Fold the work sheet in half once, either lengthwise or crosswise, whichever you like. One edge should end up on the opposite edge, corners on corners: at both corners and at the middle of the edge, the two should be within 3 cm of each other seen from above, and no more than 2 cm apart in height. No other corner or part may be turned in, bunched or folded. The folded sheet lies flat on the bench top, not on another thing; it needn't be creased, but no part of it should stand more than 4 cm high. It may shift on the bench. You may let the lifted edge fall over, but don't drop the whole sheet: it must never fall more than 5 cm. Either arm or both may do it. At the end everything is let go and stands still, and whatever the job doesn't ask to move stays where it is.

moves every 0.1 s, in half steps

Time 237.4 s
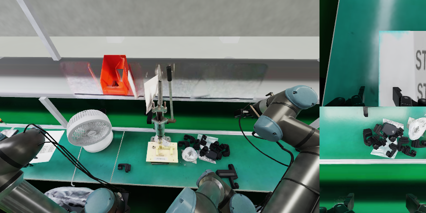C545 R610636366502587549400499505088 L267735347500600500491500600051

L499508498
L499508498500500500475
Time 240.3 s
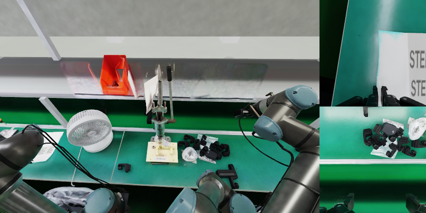C545 R610636366502587549400499505087 L268727345500600500491500600009

L503376468
L502374479
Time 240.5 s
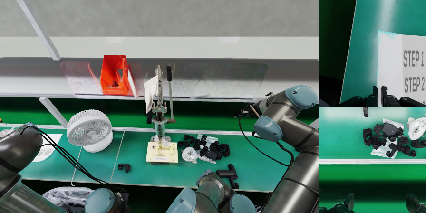C545 R610636366502587549400499505087 L268722343500600500491500600009

L497382514
L496392545
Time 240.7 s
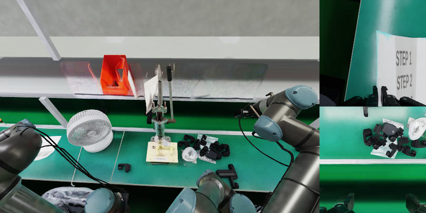C545 R610636366502587549400499505087 L268713342500600500491500600009

L494416557
L496438561
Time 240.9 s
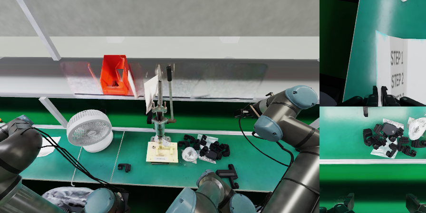C545 R610636366502587549400499505087 L268707346500600500491500600009

L496456556
L497470552
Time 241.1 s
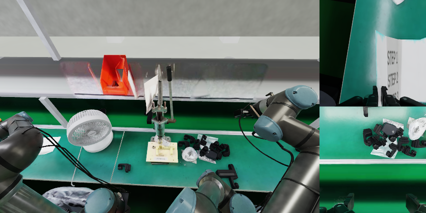C545 R610636366502587549400499505087 L267704348500600500491500600009

L496478550
L497486543
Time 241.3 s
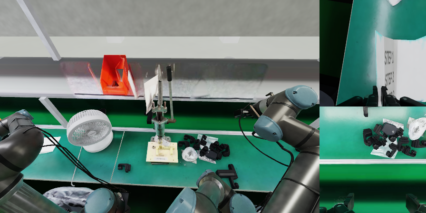C545 R610636366502587549400499505087 L267702352500600500491500600009

L497488543
L497492543
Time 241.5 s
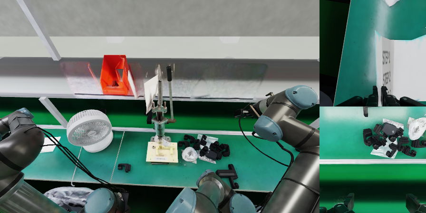C545 R610636366502587549400499505087 L267701354500600500491500600009

L496492545
L497494547
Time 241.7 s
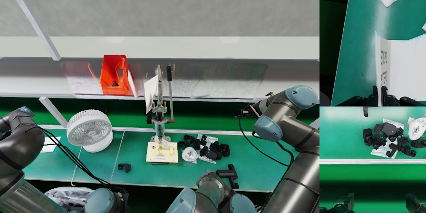C545 R610636366502587549400499505087 L267701357500600500491500600009

L496494550
L497496543
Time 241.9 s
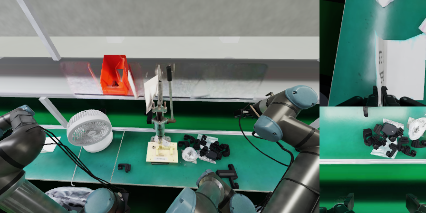C545 R610636366502587549400499505087 L266700359500600500491500600009

L497498543
L495500544
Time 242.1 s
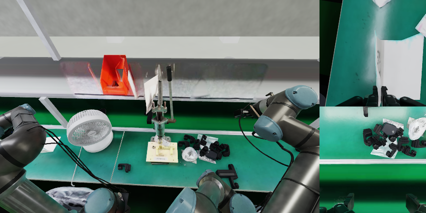C545 R610636366502587549400499505087 L266700362500600500491500600009

L496502545
L496504550
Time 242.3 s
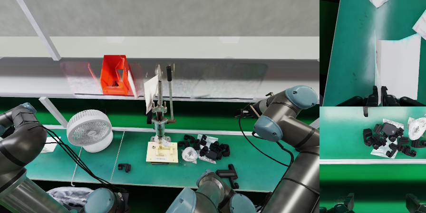C545 R610636366502587549400499505087 L266699364500600500491500600009

L496506550
L498506545
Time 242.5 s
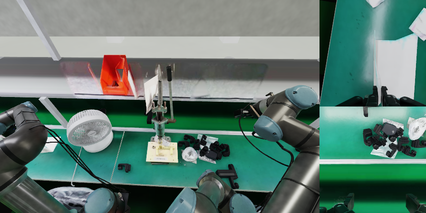C545 R610636366502587549400499505087 L266699368500600500491500600009

L497508543
L497510543
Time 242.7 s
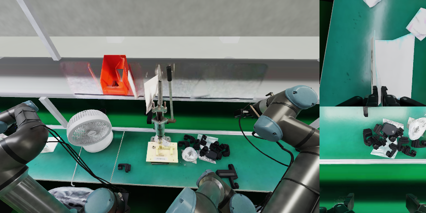C545 R610636366502587549400499505087 L265700370500600500491500600009

L496512545
L495514548
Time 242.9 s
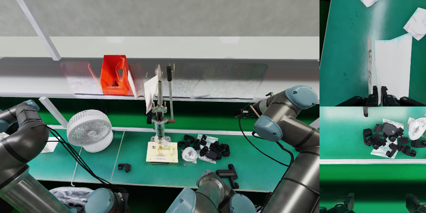C545 R610636366502587549400499505087 L265700373500600500491500600009

L496516550
L497514543
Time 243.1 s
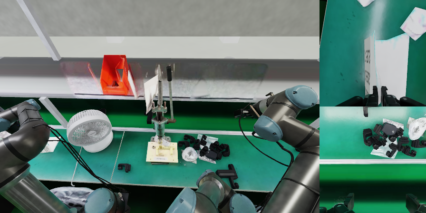C545 R610636366502587549400499505087 L265701375500600500491500600009

L497516543
L497520543
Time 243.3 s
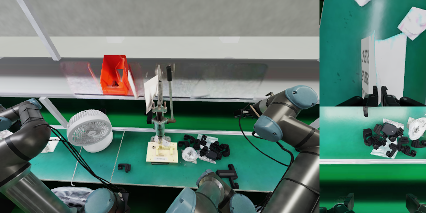C545 R610636366502587549400499505087 L265701378500600500491500600009

L497522543
L496524545
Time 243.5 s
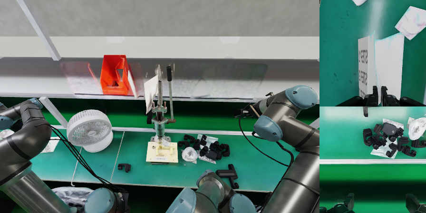C545 R610636366502587549400499505087 L264702380500600500491500600009

L496524545
L496522541
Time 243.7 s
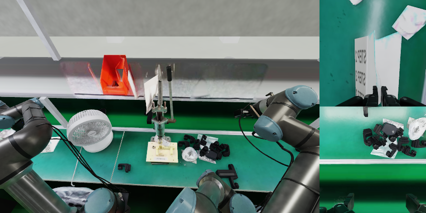C545 R610636366502587549400499505087 L264703383500600500491500600009

L497524538
L497528538
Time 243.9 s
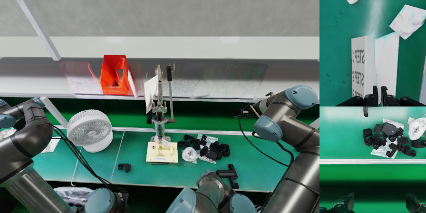C545 R610636366502587549400499505087 L264705385500600500491500600009

L497530538
L498532536
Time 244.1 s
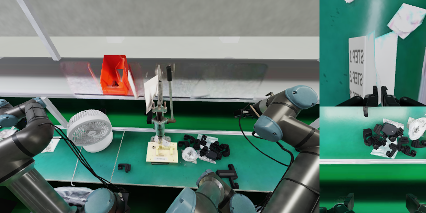C545 R610636366502587549400499505087 L264706387500600500491500600009

L497530534
L497528532
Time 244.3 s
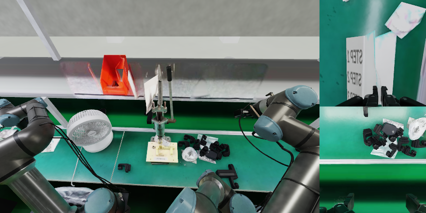C545 R610636366502587549400499505087 L264708389500600500491500600009

L497524528
L498524525
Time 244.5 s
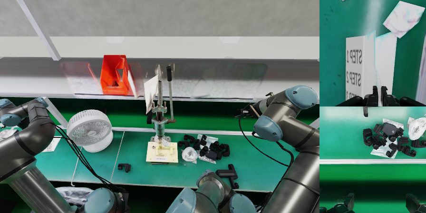C545 R610636366502587549400499505087 L264709391500600500491500600009

L499524522
L498524521
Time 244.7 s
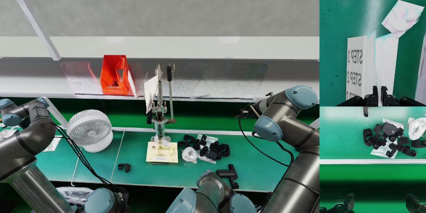C545 R610636366502587549400499505087 L263710392500600500491500600009

L499522518
L498520516
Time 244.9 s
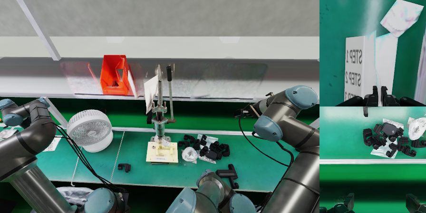C545 R610636366502587549400499505087 L263711393500600500491500600009

L498520516
L499518513
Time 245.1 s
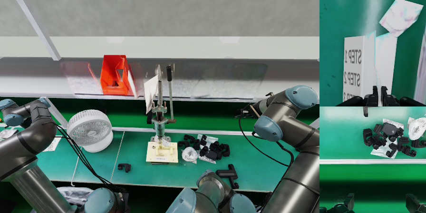C545 R610636366502587549400499505087 L263712394500600500491500600009

L499518513
L499516512
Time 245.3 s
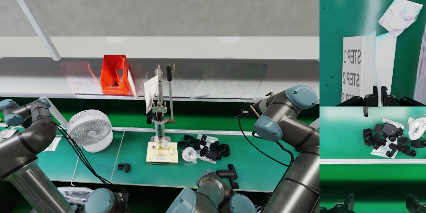C545 R610636366502587549400499505087 L263713395500600500491500600009

L500514511
L500514509
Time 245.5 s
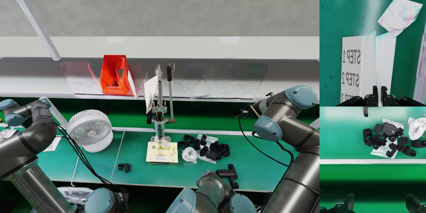C545 R610636366502587549400499505087 L263713395500600500491500600009

L500512509
L500512509
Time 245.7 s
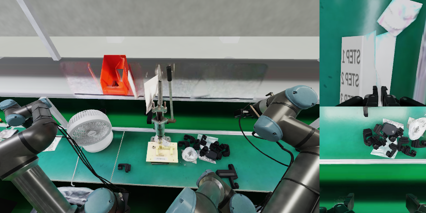C545 R610636366502587549400499505087 L263714395500600500491500600009

L499512507
L499512507
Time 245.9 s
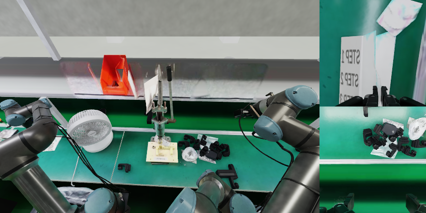C545 R610636366502587549400499505087 L263714396500600500491500600009

L499512507
L499512507
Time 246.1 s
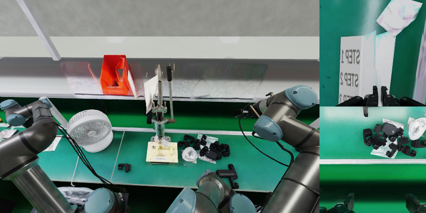C545 R610636366502587549400499505087 L263715396500600500491500600009

L500512509
L500510509
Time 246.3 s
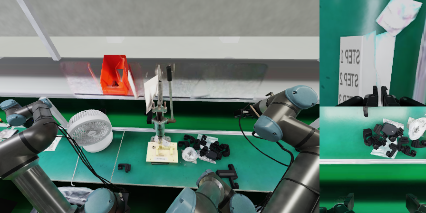C545 R610636366502587549400499505087 L263715396500600500491500600009

L500510509
L501510508
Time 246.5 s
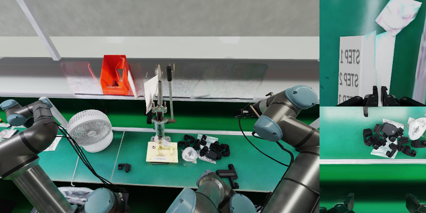C545 R610636366502587549400499505087 L263715397500600500491500600009

L501510506
L500508504
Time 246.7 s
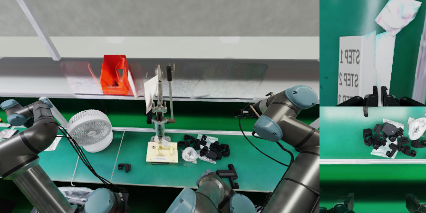C545 R610636366502587549400499505087 L263716397500600500491500600009

L500508504
L499506503
L499506503
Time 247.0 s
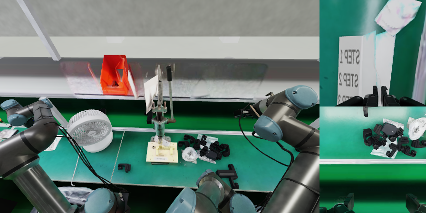C545 R610636366502587549400499505087 L263716397500600500491500600009

L501506502
L501504502
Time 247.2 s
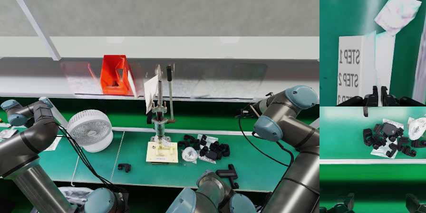C545 R610636366502587549400499505087 L263716397500600500491500600009

hold
hold
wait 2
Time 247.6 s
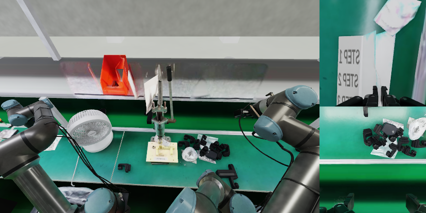C545 R610636366502587549400499505087 L263717398500600500491500600009

L499500498500500500536
L499500498500500500536
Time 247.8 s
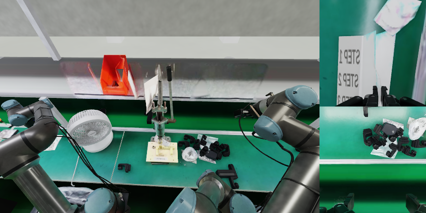C545 R610636366502587549400499505087 L263717398500600500491500600009

L499500498500500500536
L499498498500500500535
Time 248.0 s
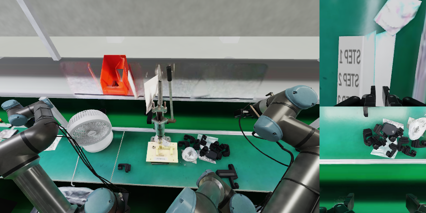C545 R610636366502587549400499505087 L263717398500600500491500600023

L500498500500500500528
L500498500500500500513
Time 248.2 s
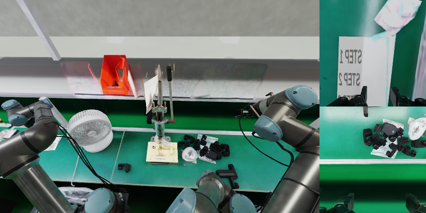C545 R610636366502587549400499505087 L263717398500600500491500600044

hold
hold
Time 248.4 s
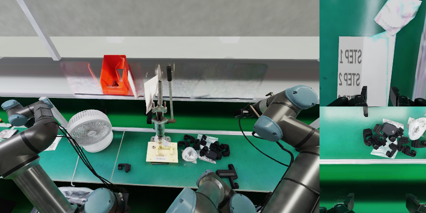C545 R610636366502587549400499505087 L263717398500600500491500600044

hold
hold
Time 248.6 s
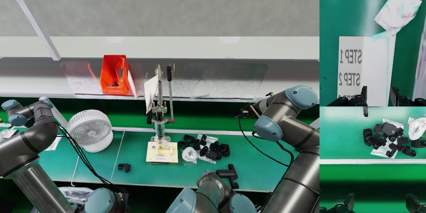C545 R610636366502587549400499505087 L263717398500600500491500600044

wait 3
L499484498
L500470496
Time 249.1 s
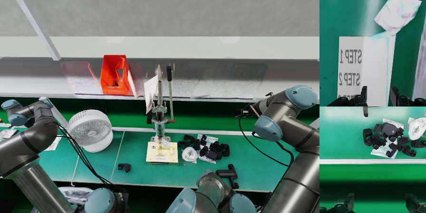C545 R610636366502587549400499505087 L263716398500600500491500600044

L506436484500500500518
L515404474500500500518
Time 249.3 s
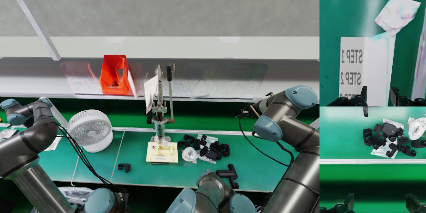C545 R610636366502587549400499505087 L263713397500600500491500600044

L527380457500500500535
L539366446500500500535
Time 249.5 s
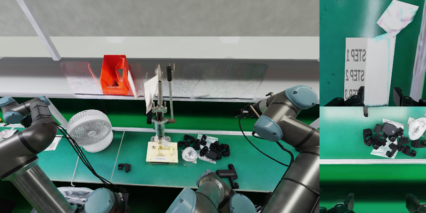C545 R610636366502587549400499505087 L264707395500600500491500600057

L544374441500500500535
L544388441500500500526
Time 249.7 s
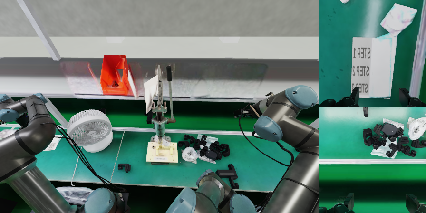C545 R610636366502587549400499505087 L267698391500600500491500600075

L535420454500500500517
L524450470500500500509
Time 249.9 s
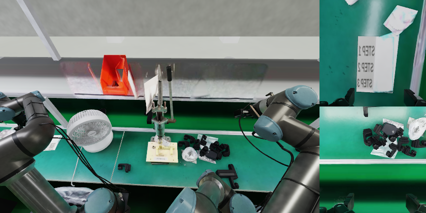C545 R610636366502587549400499505087 L269693388500600500491500600086

L513472481
L507488490
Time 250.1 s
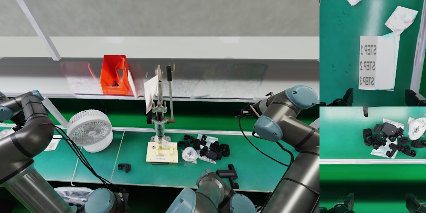C545 R610636366502587549400499505087 L270691387500600500491500600087

L504496494
L501498497
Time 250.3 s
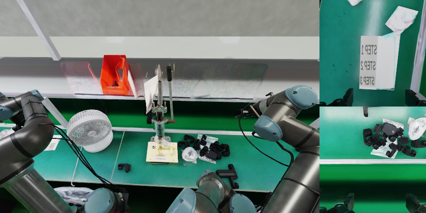C545 R610636366502587549400499505087 L270690387500600500491500600087

hold
hold
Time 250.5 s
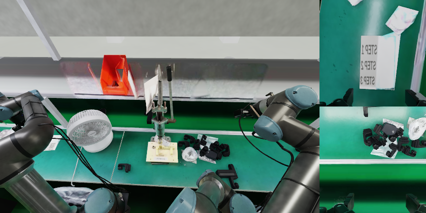C545 R610636366502587549400499505087 L270690387500600500491500600087

hold
hold
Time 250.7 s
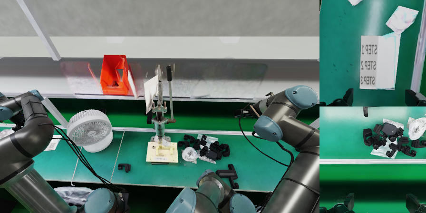C545 R610636366502587549400499505087 L270690387500600500491500600087

hold
hold
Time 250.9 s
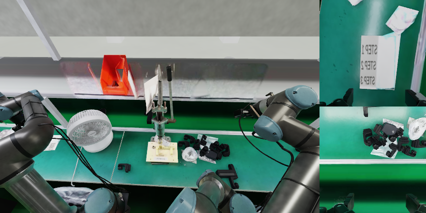C545 R610636366502587549400499505087 L270690387500600500491500600087

hold
hold
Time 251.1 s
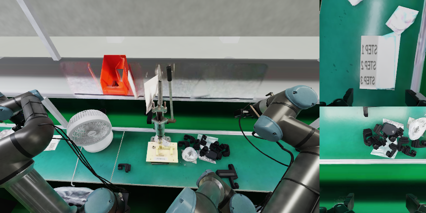C545 R610636366502587549400499505087 L270690387500600500491500600087

hold
hold
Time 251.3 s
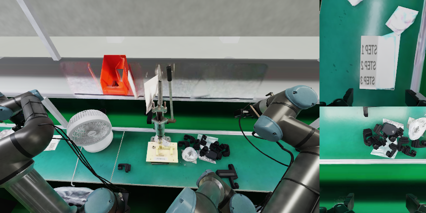C545 R610636366502587549400499505087 L270690387500600500491500600087

hold
hold
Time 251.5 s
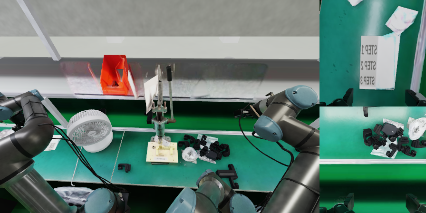C545 R610636366502587549400499505087 L270690387500600500491500600087

done
